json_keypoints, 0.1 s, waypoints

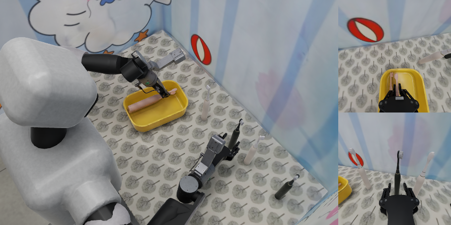R 494 -127 95, 95 23 -21, 23 -97 0, 45. L 447 191 70, 44 -8 -90, -18 -98 0, 10. Camera 12 -403 1118, 32 42 -85, 80 -60 0
{"right": {"points": [379.5, -153.8, 119.8, 486.2, -95.0, 94.9, 501.2, -158.6, 94.8]}, "left": {"points": [394.2, 200.2, 177.7, 444.2, 176.0, 70.3, 449.5, 205.7, 70.3]}}

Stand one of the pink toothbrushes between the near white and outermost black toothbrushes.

{"right": {"points": [361.7, -150.2, 119.8, 468.6, -91.3, 95.0, 483.5, -155.9, 94.8]}, "left": {"points": [394.0, 195.6, 200.9, 446.4, 176.8, 94.1, 449.7, 196.5, 94.1]}}
